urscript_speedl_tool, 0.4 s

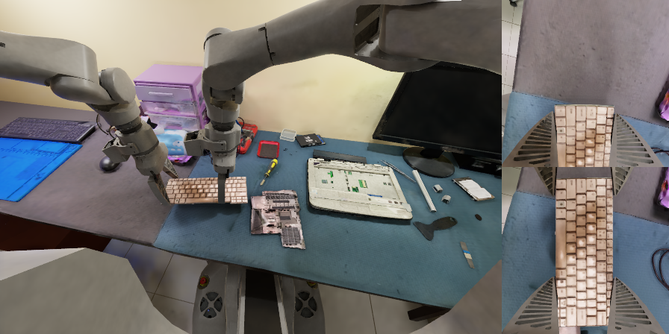R -95 512 411, -10 99 0, -4 0 100, 97. L -261 512 404, 11 99 1, -4 -1 100, 98. Base. Head 0 44. Camera 571, 0 72 70, 100 1 0

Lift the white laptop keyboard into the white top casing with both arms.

speedl(in_tool([-0.146, -0.005, -0.015, 0.01, -0.01, 0.01]), a=5) # right
rq_move(136) # right
speedl(in_tool([-0.147, -0.004, 0.013, 0.01, -0.01, 0.00]), a=5) # left
rq_move(131) # left
set_base([0.000, 0.000, 0.000])
set_head([0.00, 0.00])
